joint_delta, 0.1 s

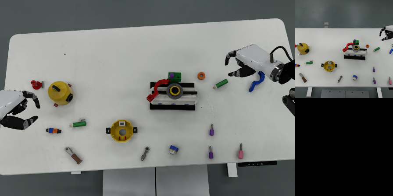R joints 59 -44 24 65 -91 17 16, 508 -240 161, -8 67 -74, 96 26 12, 28, tips -42 125 188, -45 173 205, -49 122 151, -69 128 142, -89 134 133. L joints -110 92 37 -99 64 -24 -14, 349 346 220, -1 -65 -76, 99 -12 9, 22, tips 37 100 198, 41 157 210, 44 111 155, 65 115 148, 87 119 142. Camera 158 27 959, 30 0 -95, 0 -100 0

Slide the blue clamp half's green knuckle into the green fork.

R516491489488471506519506t500500500i500500500 L500500500500500500500503t500501500i500499500
